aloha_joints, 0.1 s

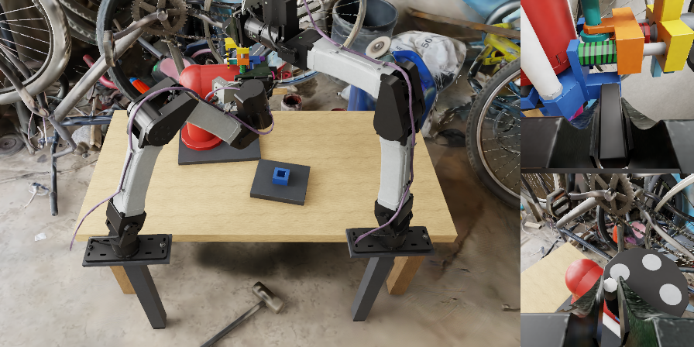R joints 45 102 99 -2 6 -2, 412 56 828, 77 63 -9, 63 -77 5, 14. L joints -55 117 67 64 -62 -74, 412 -21 705, 98 14 11, -10 -8 99, 18. Camera -578 26 1402, 66 -3 -75, -4 -100 0
[-0.957, 2.040, 1.170, 1.115, -1.078, -1.287, 0.21, 0.789, 1.788, 1.729, -0.027, 0.107, -0.041, 0.17]

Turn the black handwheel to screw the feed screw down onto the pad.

[-0.951, 2.056, 1.175, 1.097, -1.116, -1.278, 0.00, 0.788, 1.789, 1.728, -0.020, 0.104, -0.040, 0.00]
